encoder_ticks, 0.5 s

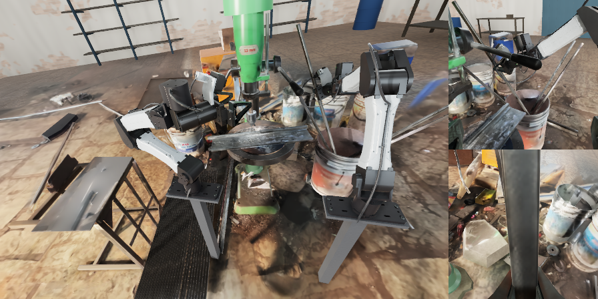R joints 2 121 84 14 -23 -24, 594 -198 160, 83 41 -37, 52 -82 24, 13. L joints -108 18 34 -17 -63 0, 101 107 334, 71 -71 -1, -71 -71 -1, 94. Camera -418 -6 569, 75 25 -62, 23 -97 -12
2069,3426,2999,2207,1788,1771,13,815,2250,2439,1851,1326,2048,94

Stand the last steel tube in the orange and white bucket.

2066,3546,3009,2280,1773,1732,0,815,2250,2439,1851,1326,2048,94
